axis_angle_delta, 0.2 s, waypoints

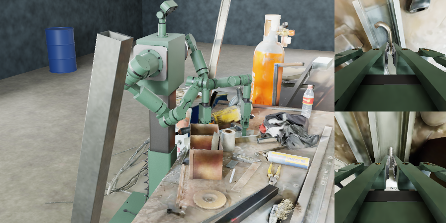R 302 5 29, 0 0 -100, 56 -83 0, 7. L 513 146 34, 0 0 -100, 33 -95 0, 8. Base. Camera 719 -1844 892, -31 89 -34, 94 33 0

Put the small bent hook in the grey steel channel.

right position: -0.1 -0.1 -0.7; rotation: -0.15 0.95 0.26 0.2; gripper: 0.1
left position: 0.0 0.0 -0.7; gripper: 0.1
